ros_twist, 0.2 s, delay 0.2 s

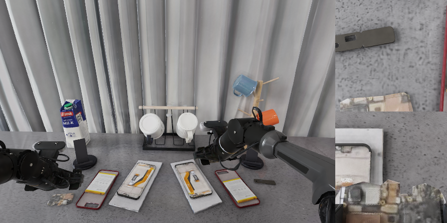R 536 -149 84, 57 18 -80, 28 -96 -2, 66. L 447 302 64, 60 4 -80, 4 -100 -1, 88. Camera 5 -8 476, 92 0 -39, 0 -100 0

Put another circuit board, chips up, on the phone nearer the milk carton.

right_twist: {linear: {x: 0.028, y: 0.068, z: -0.012}, angular: {x: -0.02, y: -0.01, z: 0.01}}
right_gripper: {position: 0.061}
left_twist: {linear: {x: -0.007, y: 0.003, z: -0.020}, angular: {x: -0.01, y: 0.01, z: -0.01}}
left_gripper: {position: 0.089}
